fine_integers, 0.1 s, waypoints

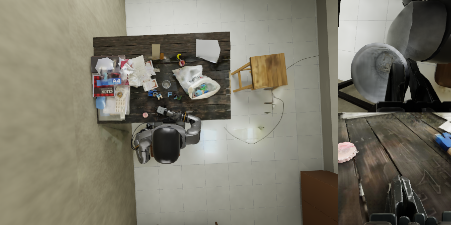R 185 115 8, 35 82 -44, 92 -39 0, 0. L 12 163 -64, 38 -44 -82, -93 -18 -33, 7. Camera 147 -4 849, 0 0 -100, -1 -100 0
18493,11525,780,-18907,-12508,-11782,0,1228,16269,-6432,21689,-19634,9255,668

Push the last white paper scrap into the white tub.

14615,13931,210,-17844,-13797,-10831,0,1224,16286,-6441,21786,-19655,9262,0
